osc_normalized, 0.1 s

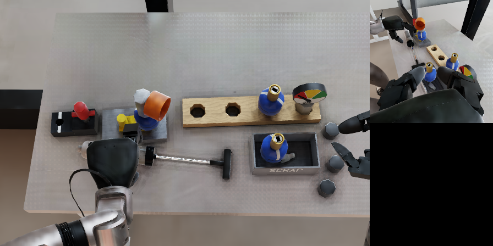R 269 -219 185, 39 82 -42, 90 -43 0, 20, tips -11 69 128, -11 97 125, -47 42 59. L 286 118 44, 36 -14 -92, 92 -10 38, 49, tips 10 55 126, 11 113 133, 45 42 56. Camera 8 -4 865, 39 4 -92, 2 -100 -3

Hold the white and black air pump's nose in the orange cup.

[0.000, 0.000, 0.000, 0.000, 0.000, 0.000, 0.49, 0.000, 0.000, 0.000, 0.000, 0.000, 0.000, 0.000, 0.000, 0.000, 0.008, 0.000, -0.013, 0.000, 0.000, 0.000, -0.15, 0.000, 0.000, 0.000, 0.000, 0.000, 0.000, 0.000, 0.000, 0.000]
